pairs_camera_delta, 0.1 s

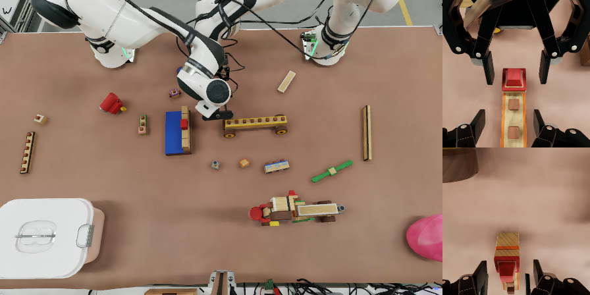R -30 -227 1025, -6 -17 98, -99 12 -4, 63. L -27 -270 1057, 8 78 63, -99 12 -1, 64. Camera 933, -2 -35 -94

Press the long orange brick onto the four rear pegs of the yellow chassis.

R: position x=+2 y=+2 z=+14 rotation rx=-0.6 ry=+0.7 rz=+0.3 grip=+1 | L: position x=-4 y=+8 z=+13 rotation rx=+0.7 ry=+0.0 rz=-0.3 grip=-1
